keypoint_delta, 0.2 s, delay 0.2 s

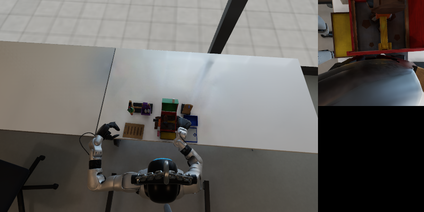R 132 1048 308, -33 94 11, 14 -7 99, 19, tips -29 69 133, -27 92 125, -56 38 53. L -243 953 240, 87 49 0, -1 1 100, 21, tips 29 68 127, 29 96 124, 58 42 50. Camera 1137, 0 92 40, 100 0 0

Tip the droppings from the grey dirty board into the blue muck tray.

R524500498503500517497502479t500500500i500500500m500500500 L500500500500500506500500494t500501500i500499500
